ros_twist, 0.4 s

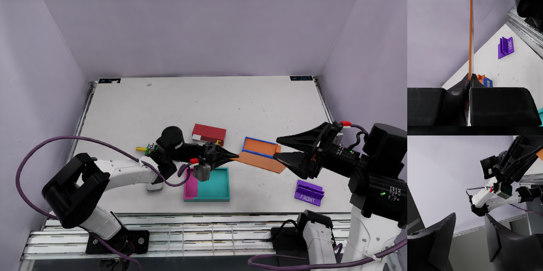R 116 -162 405, 60 78 -19, -29 -1 -96, 44. L 189 -79 229, -23 -97 2, -68 15 -72, 3. Camera -172 7 881, 56 1 -83, -2 -100 -2

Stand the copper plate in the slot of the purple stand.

right_twist: {linear: {x: 0.000, y: -0.003, z: 0.044}, angular: {x: -0.03, y: -0.09, z: -0.05}}
right_gripper: {position: 0.044}
left_twist: {linear: {x: -0.025, y: -0.253, z: -0.095}, angular: {x: 0.66, y: 0.80, z: -0.09}}
left_gripper: {position: 0.000}
